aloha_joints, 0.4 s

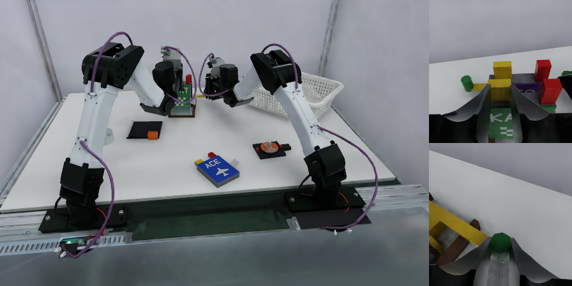R joints 22 143 94 42 0 0, 624 -54 54, 91 38 -14, 38 -92 0, 22. L joints -31 124 67 65 -25 6, 540 79 153, 99 -9 11, -9 -100 -4, 24. Camera -575 52 607, 82 -9 -56, -11 -99 0
[-0.533, 2.163, 1.169, 1.142, -0.433, 0.100, 0.26, 0.391, 2.499, 1.635, 0.742, -0.007, -0.005, 0.23]

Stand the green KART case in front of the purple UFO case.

[-0.521, 2.193, 1.208, 1.183, -0.407, 0.073, 0.00, 0.391, 2.499, 1.635, 0.742, -0.007, -0.005, 0.00]
